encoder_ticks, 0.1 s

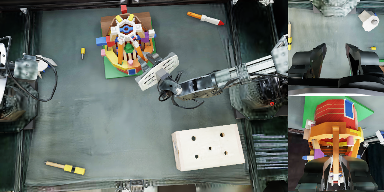R joints 6 5 32 -79 51 -63, 119 -38 161, 71 49 -50, -56 83 1, 11. L joints 0 -38 25 0 103 -2, 4 326 273, 1 0 -100, 100 1 1, 37. Camera -191 -26 901, 23 -2 -97, -5 -100 0
2117,2102,2414,1154,2633,1333,11,2044,1614,2336,2051,3217,2030,37

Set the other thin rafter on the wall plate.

2111,2097,2405,1173,2628,1308,0,2044,1614,2336,2051,3217,2030,38
